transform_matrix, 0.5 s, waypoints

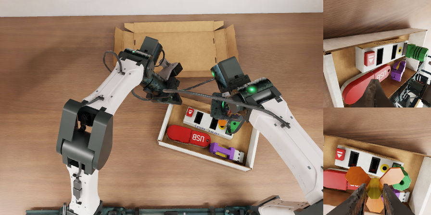R 295 -145 159, 24 -2 -97, -13 -99 -1, 20. L 348 -16 103, -20 -65 -73, -24 -69 68, 0. Camera 33 30 886, 35 1 -94, -1 -100 -1
right matrix: 0.962 -0.133 0.240 0.295 -0.132 -0.991 -0.022 -0.145 0.241 -0.011 -0.971 0.159; gripper: 0.020
left matrix: 0.950 -0.239 -0.203 0.348 -0.313 -0.691 -0.651 -0.016 0.016 0.682 -0.731 0.103; gripper: 0.000

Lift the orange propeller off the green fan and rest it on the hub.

right matrix: 0.901 -0.371 0.224 0.301 -0.358 -0.929 -0.097 -0.135 0.244 0.007 -0.970 0.105; gripper: 0.016
left matrix: 0.949 -0.241 -0.202 0.348 -0.314 -0.691 -0.651 -0.016 0.017 0.681 -0.732 0.104; gripper: 0.001
